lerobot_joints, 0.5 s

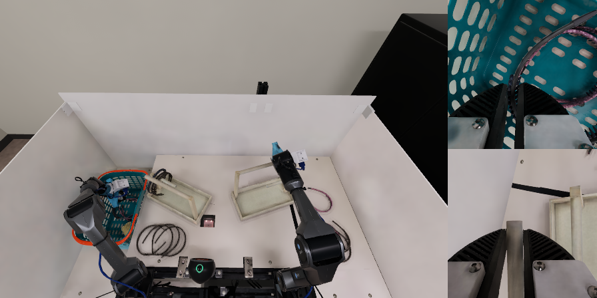R joints 10 91 -85 -24 58 97, 429 -293 240, 57 -25 -79, -82 -27 -50, 17. L joints 37 132 -90 -18 46 112, 393 534 -59, 23 -9 -97, -87 -47 -17, 11. Camera -61 -38 923, 64 0 -77, 1 -100 1
{"right_j1.pos": 9.8, "right_j2.pos": 91.1, "right_j3.pos": -85.4, "right_j4.pos": -24.2, "right_j5.pos": 58.3, "right_j6.pos": 96.8, "right_grip.pos": 18, "left_j1.pos": 37.4, "left_j2.pos": 132.1, "left_j3.pos": -90.1, "left_j4.pos": -18.0, "left_j5.pos": 45.9, "left_j6.pos": 112.3, "left_grip.pos": 12}

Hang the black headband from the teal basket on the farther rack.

{"right_j1.pos": 9.8, "right_j2.pos": 91.1, "right_j3.pos": -85.4, "right_j4.pos": -24.2, "right_j5.pos": 58.3, "right_j6.pos": 96.8, "right_grip.pos": 0, "left_j1.pos": 36.8, "left_j2.pos": 124.6, "left_j3.pos": -89.3, "left_j4.pos": -17.2, "left_j5.pos": 50.2, "left_j6.pos": 114.0, "left_grip.pos": 0}
